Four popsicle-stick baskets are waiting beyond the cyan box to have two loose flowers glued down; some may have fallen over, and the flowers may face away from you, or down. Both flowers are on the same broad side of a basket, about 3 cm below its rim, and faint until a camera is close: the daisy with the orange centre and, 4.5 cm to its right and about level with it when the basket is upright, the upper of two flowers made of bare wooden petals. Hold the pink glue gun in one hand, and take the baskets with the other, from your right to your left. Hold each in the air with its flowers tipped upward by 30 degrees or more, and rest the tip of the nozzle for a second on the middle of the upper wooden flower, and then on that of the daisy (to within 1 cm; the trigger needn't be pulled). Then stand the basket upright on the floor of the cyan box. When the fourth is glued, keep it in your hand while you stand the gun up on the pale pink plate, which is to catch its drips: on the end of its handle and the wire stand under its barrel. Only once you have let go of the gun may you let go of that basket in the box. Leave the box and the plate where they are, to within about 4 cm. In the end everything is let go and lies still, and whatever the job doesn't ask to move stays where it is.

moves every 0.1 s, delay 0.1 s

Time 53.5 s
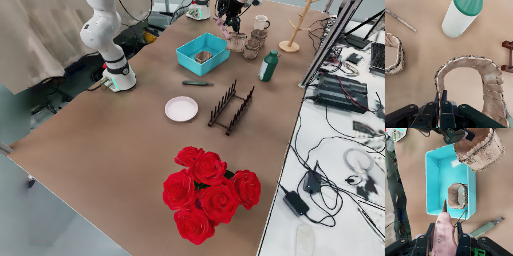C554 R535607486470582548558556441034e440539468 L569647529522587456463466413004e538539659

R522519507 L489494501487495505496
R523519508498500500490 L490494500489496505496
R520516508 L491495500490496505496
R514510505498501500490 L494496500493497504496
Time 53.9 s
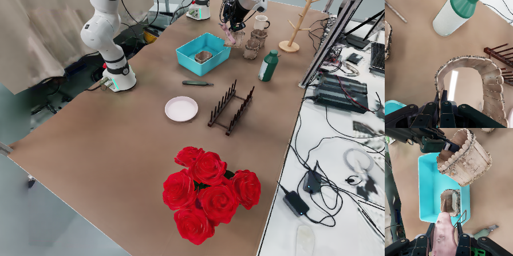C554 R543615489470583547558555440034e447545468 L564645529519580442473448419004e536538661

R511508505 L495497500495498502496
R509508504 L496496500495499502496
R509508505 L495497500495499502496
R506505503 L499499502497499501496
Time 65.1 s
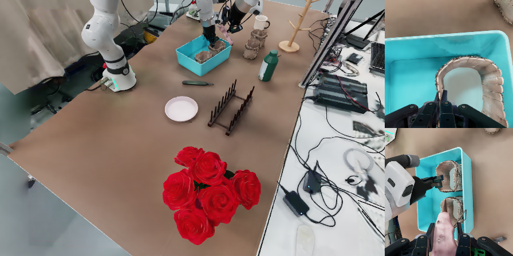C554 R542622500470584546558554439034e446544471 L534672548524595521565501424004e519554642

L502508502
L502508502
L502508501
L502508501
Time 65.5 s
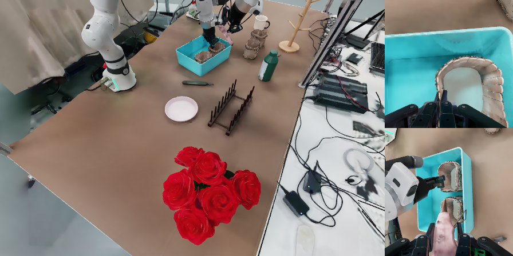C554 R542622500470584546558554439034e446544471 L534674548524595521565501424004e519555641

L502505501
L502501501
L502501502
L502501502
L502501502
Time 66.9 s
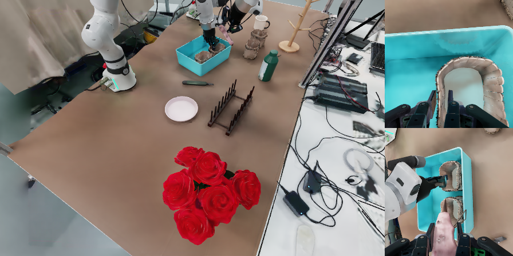C554 R542622500470584546558554439034e446544471 L534676549524595521565501424020e519556641

hold
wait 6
L500492500
L501485500
L507475502501502501500
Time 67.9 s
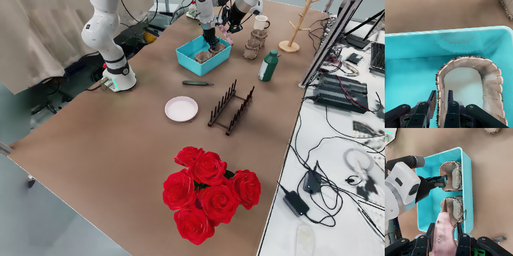C554 R542622500470584546558554439034e446544471 L534674548524595521565500424020e519555641

L512472503501505502500
L522479505501509504500
L528488507501511506500
L532496508500512506500
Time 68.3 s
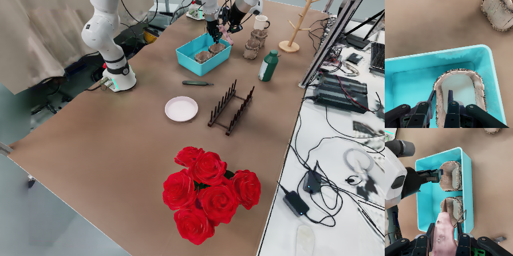C554 R542622500470584546558554439034e446544471 L541664550523595520557503418020e522550646

L533497507499514507500
L525497507500512505500
L525497506500511505500
L526498505500512505500
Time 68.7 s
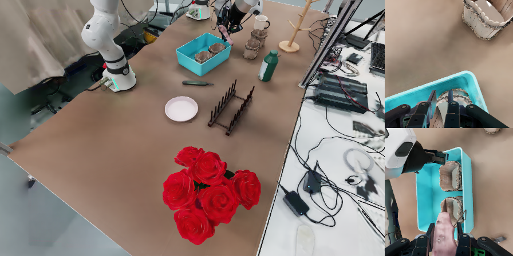C554 R542622500470584546558554439034e446544471 L555663553519597516541507409020e529546650

L531497507499513506500
L531497507499513506500
L529497506499513505500
L528498506499513505500
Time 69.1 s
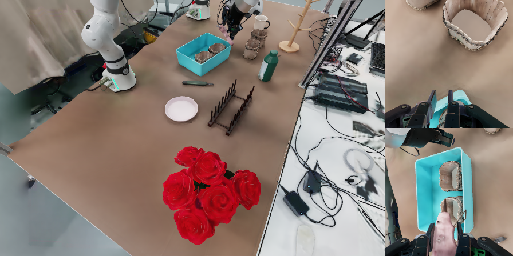C554 R542622500470584546558554439034e446544471 L568661555515598512522509403020e534544653

L529497506499513505500
L530497507499513505500
L530497506499513505500
L529497505498513505500
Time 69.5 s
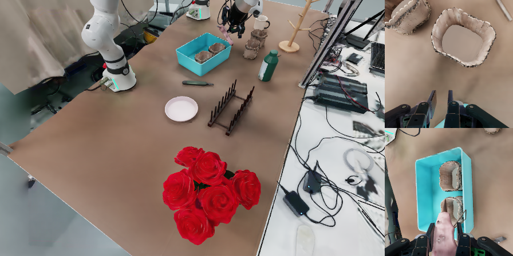C554 R542622500470584546558554439034e446544471 L581660558511599509501509400020e540543655

L530496505498513505500
L529497505498513505500
L529497505498513504500
L526498504498512504500
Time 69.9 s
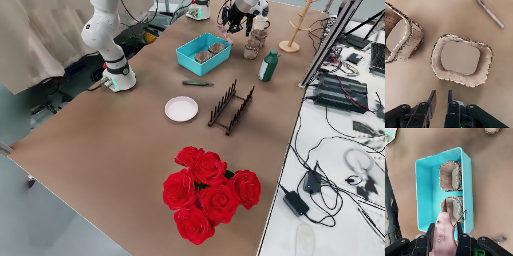C554 R542622500470584546558554439034e446544471 L594659561506600505481506402020e545543657

L518499502498508503500
L514499501499506503500
L512499501499506502500
L512499501499506502500
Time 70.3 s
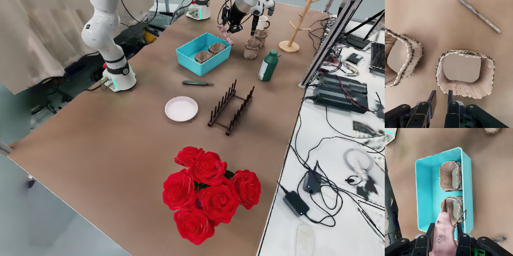C554 R542622500470584546558554439034e446544471 L603658562503600502469503405020e549544658

L509499501499504502500
L506500499499503502500
L506500500500503501500
L507500501500503501500
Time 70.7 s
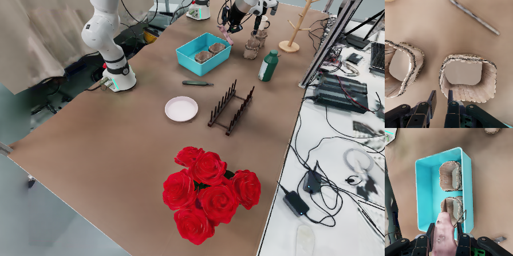C554 R542622500470584546558554439034e446544471 L607658563502600501463501407020e551544659

L507499500499503501500
L507499500499503502500
L503500500
hold
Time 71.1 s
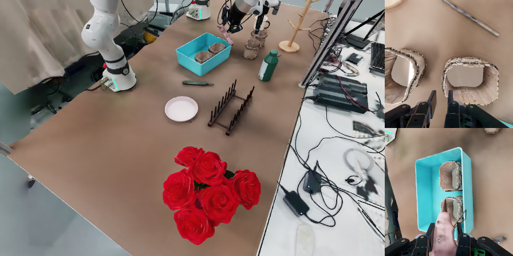C554 R542622500470584546558554439034e446544471 L609658563501600500460500409020e553545659

L498500498
hold
hold
hold
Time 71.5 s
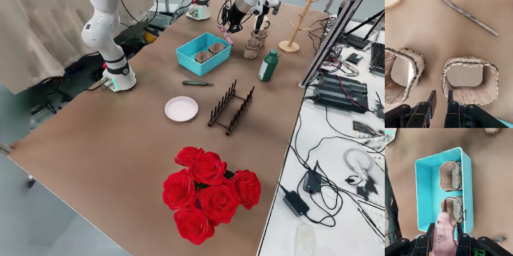C554 R542622500470584546558554439034e446544471 L609658563500600500459500409020e553545659

hold
hold
hold
L500507501500500500516
L501515501500500500516
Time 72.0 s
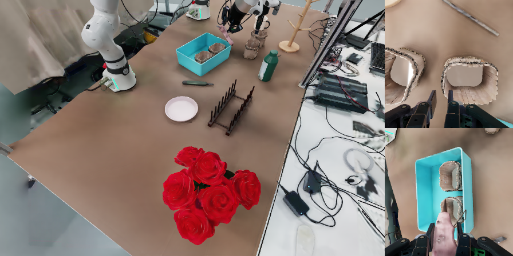C554 R542622500470584546558554439034e446544471 L609658563500600500459500409021e553546658

L501525500500500499513
L500526500
L500522500
L501516500
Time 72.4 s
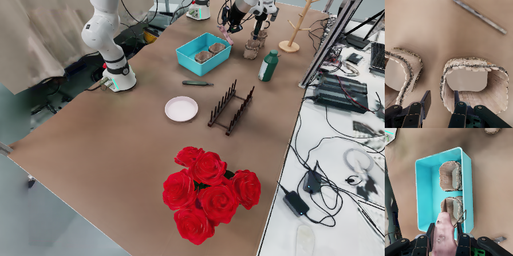C554 R542622500470584546558554439034e446544471 L609667563500600500459500409036e555548656

L501512500
L500511500
L500509500
L501508500
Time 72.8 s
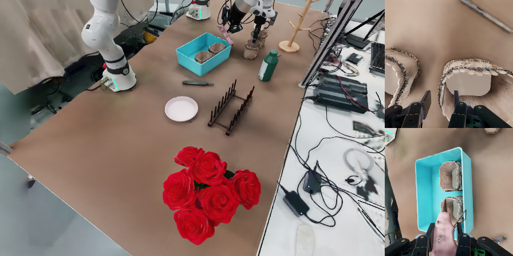C554 R542622500470584546558554439034e446544471 L609673563500600500459500409036e556550654

L501506500
L500506500
L500506500
L500507500
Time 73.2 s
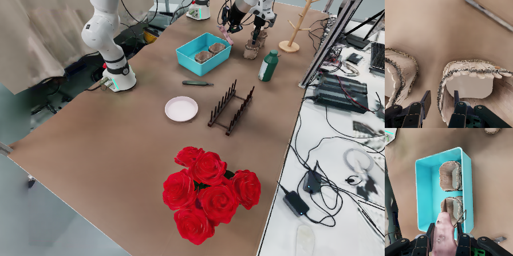C554 R542622500470584546558554439034e446544471 L609675563500600500459500409036e556551654

L501504500
hold
hold
hold
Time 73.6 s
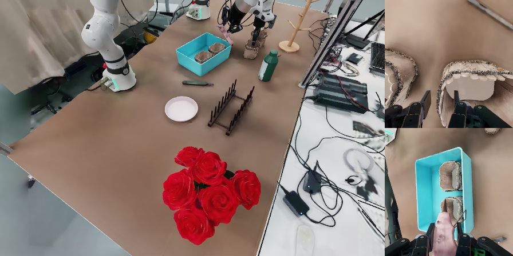C554 R542622500470584546558554439034e446544471 L609677563500600500459500409036e557552653

hold
L500499500500499500464
L500499501500499500464
L500500501500500500467
L499500500500500500477
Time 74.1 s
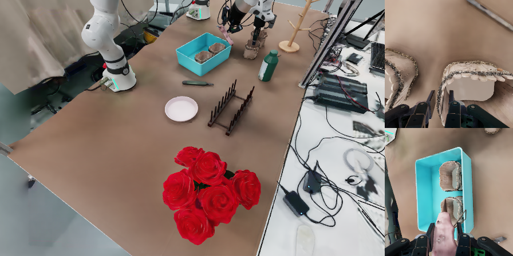C554 R542622500470584546558554439034e446544471 L609677563500600500460500408017e557552653

L499500500500500500487
L499500500500500500495
R502500499499499498490 L499495501500500500495
R503500498500497497490 L499489500500500500495
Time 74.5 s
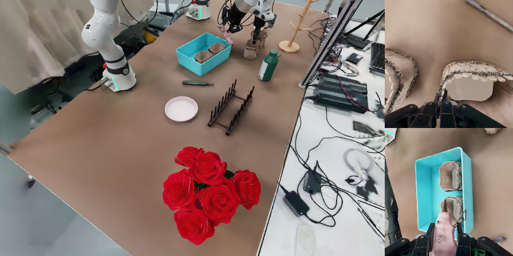C554 R543622500470584546558554439034e446544471 L609676563501600500460500408005e556551654

R506500497500493494490 L496478496498502500495
R508500495501490492490 L493472492497504499495
R512500495500488490490 L485474487494508498495
R512500494500487490490 L482479484492510497495
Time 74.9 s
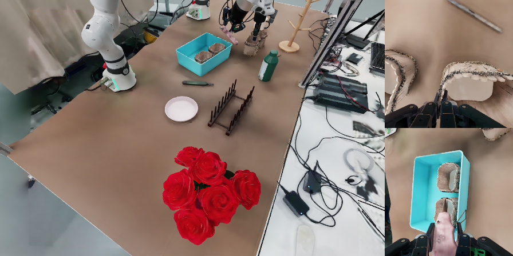C554 R545622499473586543570548447034e446544471 L607667561502600497455498411005e554548656

R512500494500487491490 L479483481490511496495
R512500494500487491490 L480484481491512496495
R512500494500487491490 L479483480491512495495
R512500494500486490490 L479483480491512494495
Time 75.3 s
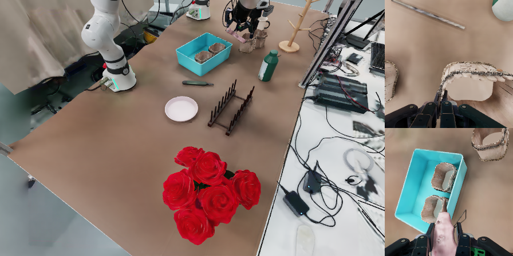C554 R550622496477590538585537463034e448545471 L598660553506598483440490421005e550543660

R512500494500486491490 L479483480490512494495
R512500493500487491490 L479484480490512494495
R512500494499486491490 L480484480491512493495
R512500495499486491490 L479483480491512493495
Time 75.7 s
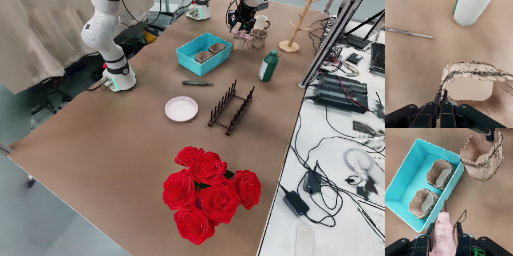C554 R555621494482592534595525482034e449546471 L589653544510594468425486435005e546539663

R512500495499486492490 L478482479491512492495
R513500494499486492490 L480483480491511492495
R513500493498486492490 L479484480492511491495
R512499495498486492490 L479483480492511491495
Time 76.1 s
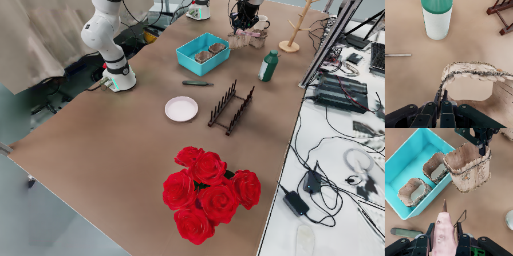C554 R560621491487595529599513502034e450548471 L580647536514588455413488451005e543538664

R507500498499492496490 L489489489495506495495
R506501498499493497490 L492491491496504495495
R506501498499491496490 L492489488495506494495
R506500498499493496490 L487489486495505495495
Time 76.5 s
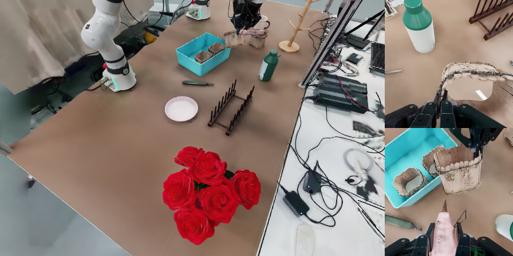C554 R563621490490596526598506517034e451549471 L574642530516583446408493462005e540537663

R504501501499495497490 L490493491496504496495
R502503502499496497490 L496492492496503495495
R502503503499496498490 L493493493497503496495
R501503501499497498490 L494494494498503497495
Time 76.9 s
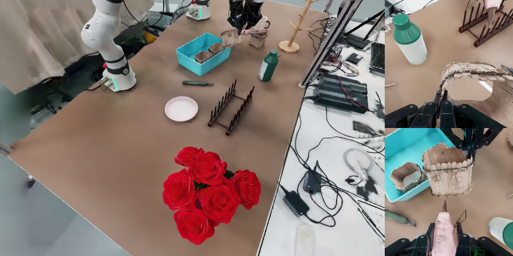C554 R565622490492597525597502524034e451549471 L570639526518579441405498468005e538537662

R501501501499497499490 L497494494498502498495
L499496496
R500502503 L497496495498501498495
R500503504500499499490 L496495494498502498495
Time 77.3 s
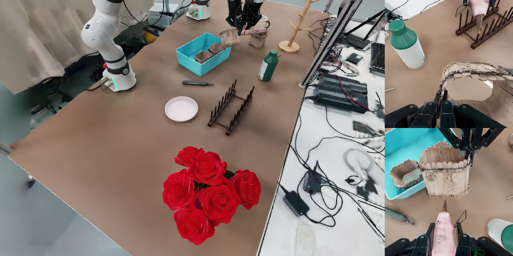C554 R565622491492597524596501527034e451549471 L568638525518577439404500471005e537537662

R500503505 L496495494498502498495
R500502503 L499497496
L500498497
L501499498
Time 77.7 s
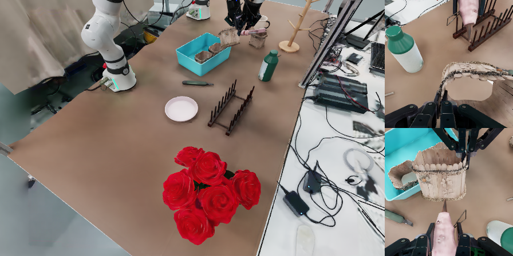C554 R565623492492597524596501528034e451549472 L567637524518576438404501473005e536537662

L500498497
L500498497
hold
hold
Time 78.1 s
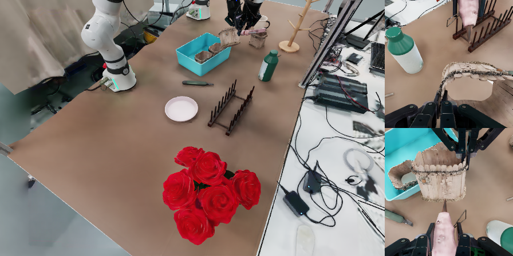C554 R565623492493597524596501528034e451548472 L567637523519576437404501473005e536538661

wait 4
R498504506
R497508512
R498506510
R498504508
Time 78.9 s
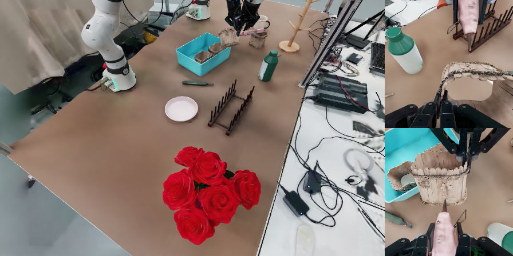C554 R564625495493597523596501528034e450548473 L567636523519576437404501473005e536538661

R497503506
R497506509
R498505509
R499503506
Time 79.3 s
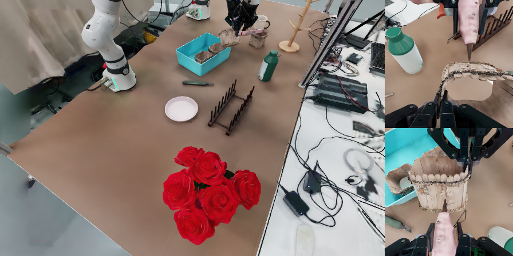C554 R563627498493597523596501528034e449547473 L567636523519575437404501473005e536538661

R499501504
R499502505
R498503507
R498503506
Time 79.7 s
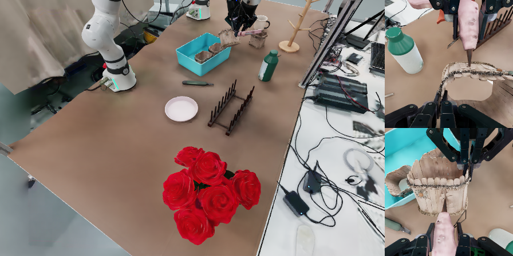C554 R563628500493597523596501528034e449547474 L567636523519575437404501473005e536538661

R499501503
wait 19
R500497497
R501495493
R491494490
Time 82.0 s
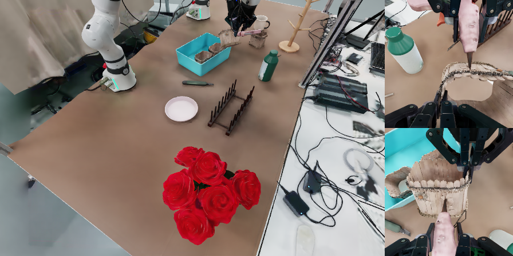C554 R562628500493597524596501528034e448546474 L567636523519575437404501473005e536538661

R484496490 L500502502
R482496491 L500503502
R487498496 L499501501
R490502499
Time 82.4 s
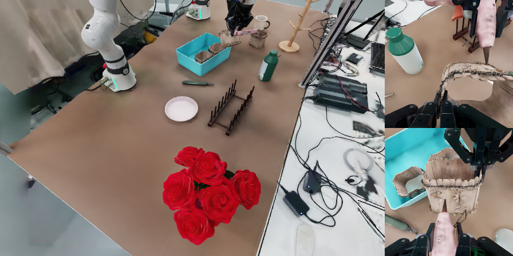C554 R556626498492597524596501528034e444542473 L567636523519575437404501473005e536538661

R492503499
R493500498
R494499497
R497501500
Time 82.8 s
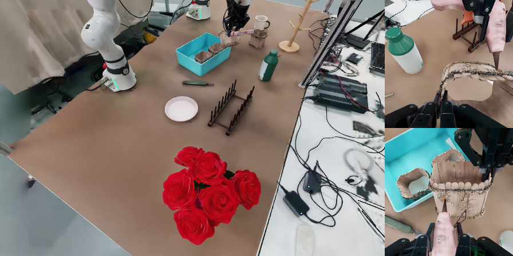C554 R553627498492597524596501528034e441539473 L567636523519575437404501473005e536538661

R499503503
R500502503
hold
L501498499
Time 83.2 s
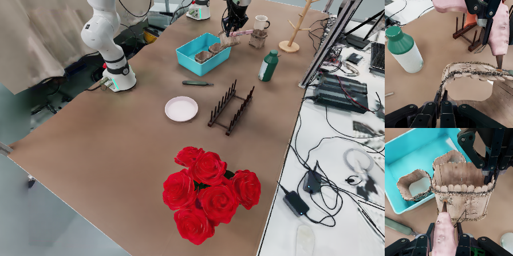C554 R552628499492597524596501528034e440539474 L567637524519576437404501473005e536538661

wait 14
R501499497
R502497493
R503494490 L492501503502499502495
R504492488 L483503507504497504495
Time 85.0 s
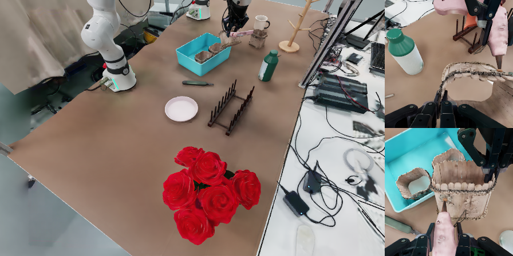C554 R552628498493597523596500527033e439539474 L567636523518575437404501473005e535537662

R504492488 L471505513508495505495
R503493490 L467504516510494506495
R503495493 L469504515509495506495
R502496495 L473504513509495506495
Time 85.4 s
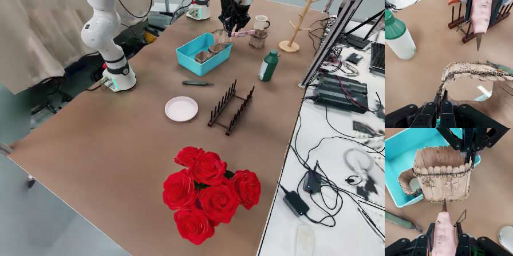C554 R553626495493597523596500527033e440539473 L555636526516582445406496466005e532535664

R501497496 L473506514509494506495
R501497497 L467504514510494506495
R501497497 L467502515510494506495
R501497497 L469504516510494505495
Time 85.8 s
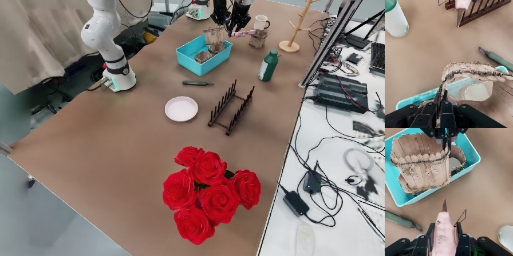C554 R553625494493597523596500528033e440539472 L542637531512589457410491457005e529534666

R500498498 L468504515510493505495
L468504514510493505495
L469503514510494505495
L470504514510493504495
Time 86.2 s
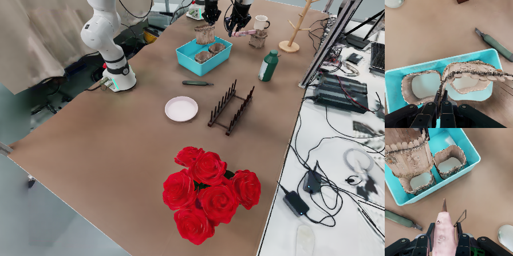C554 R553625494493597523596500528033e440539472 L528637536508595470416490447005e526533667

L470505514510494504495
L469505513510494504495
L470506514511492504495
L474516513512492504495
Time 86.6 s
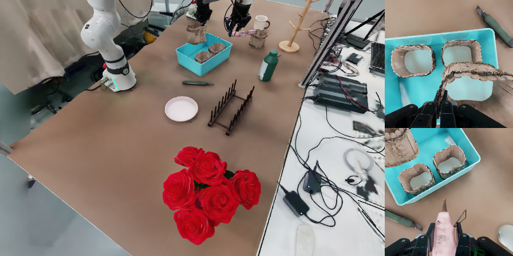C554 R553625493493597523596500528033e440539472 L515638541504599483422492437005e524535664

L478524510512492504495
L491534506508495502495
L498537503505498500495
L501534504503498500495
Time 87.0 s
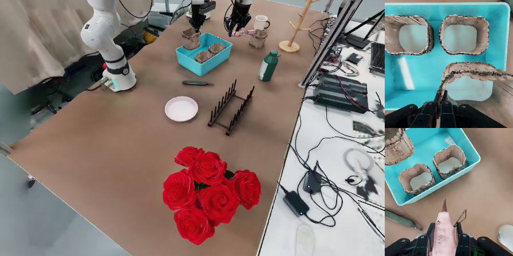C554 R553625493493597523596500528033e440539472 L508648544500600497429497430005e523539657

L502534503
L502534503
L502533503
L502522503
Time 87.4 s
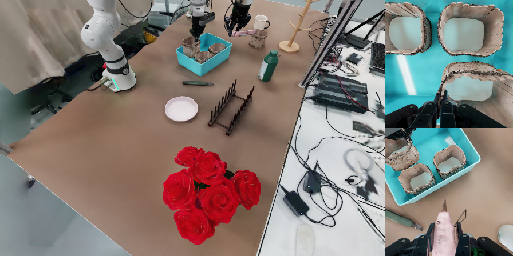C554 R553625493493597523596500528033e440539472 L507662544499600498430498429005e523543652

L502516503
L502515504
L502519504
L502516503
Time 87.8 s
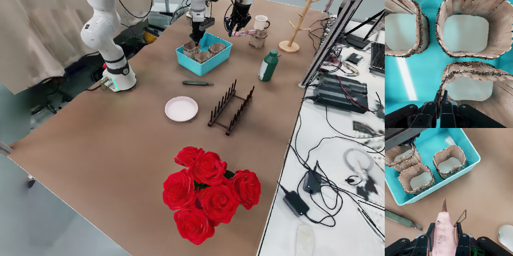C554 R553625493493597523596500528033e440539472 L508669544499600498430498429005e523546650

L501511504
L501508504
L502510504
L502511503
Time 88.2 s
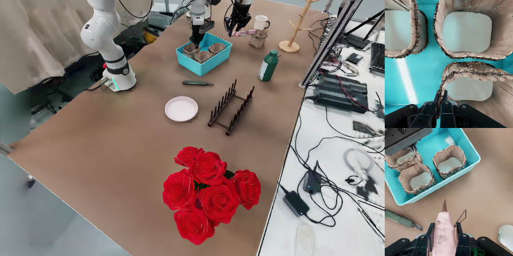C554 R553625493493597523596500528033e440539472 L507672544499600498430498429005e523547648

L502510504
L502509504
L502506504
L502504504
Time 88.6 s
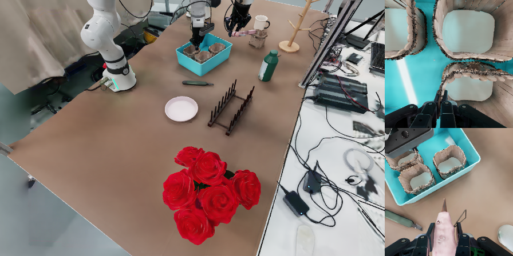C554 R553625493493597523596500528033e440539472 L508675544499600498430498429005e523548647

L501502504
L502502504
L501502503
L501501502
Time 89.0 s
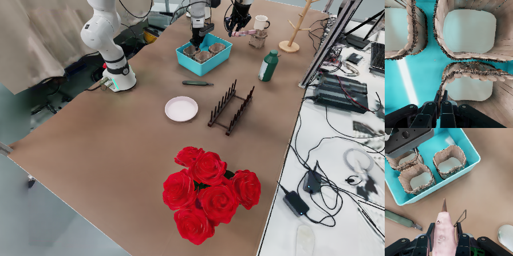C554 R553625493493597523596500528033e440539472 L508676544499600498430498429005e523549647

L501501502
L501501502
hold
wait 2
L500501500501500500515
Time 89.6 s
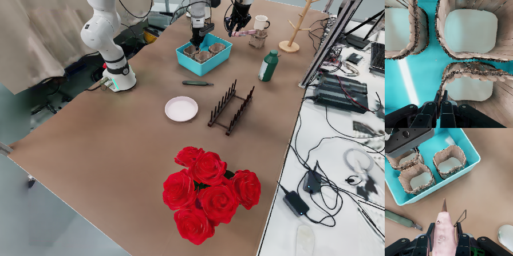C554 R553625493493597523596500528033e440539472 L508676545500600499430499429005e523548647

L500501500501500500515
L500501500500500500515
L499498496499500500505
hold
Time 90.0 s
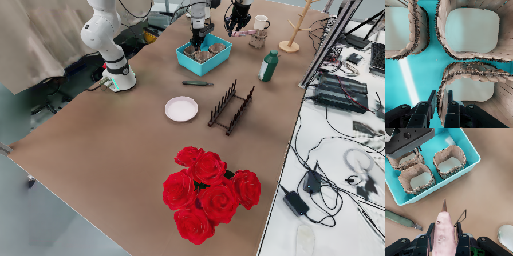C554 R553625493493597523596500528033e440539472 L508676545500600499430499429020e523549646

hold
hold
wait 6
L500493500
L500485500
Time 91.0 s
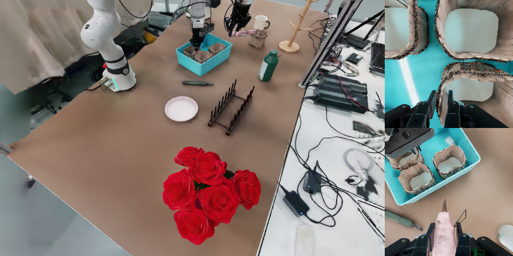C554 R553625493493597523596500528033e440539472 L508676545500600499430500429020e523548647

L507475503500503500500
L514471505500506500500
L525480509500509501500
L531490510500511501500
